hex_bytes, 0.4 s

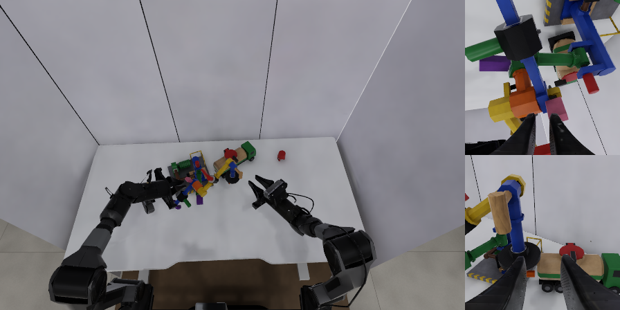R 76 848 457, -66 8 74, 75 0 67, 27. L -188 838 436, 59 65 49, -44 -25 86, 11. Camera 1071, 0 83 56, 100 1 0

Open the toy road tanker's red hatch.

6399259D190373E82AB807468757A9814801A50FFF
